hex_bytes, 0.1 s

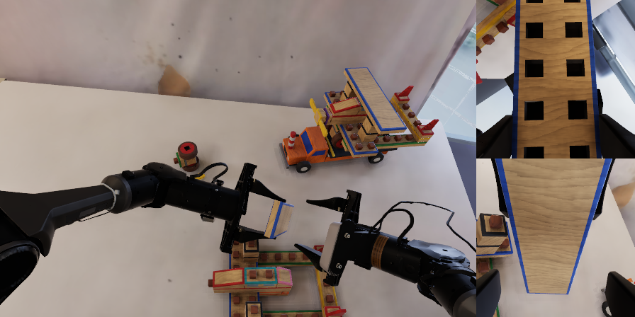R 132 552 265, -67 49 56, 28 -53 80, 78. L 65 537 275, 93 37 -9, 28 -52 81, 63. Camera 733, 0 79 61, 100 0 0

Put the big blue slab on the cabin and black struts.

80B7F686781E7FC817355800800800800800800C5B
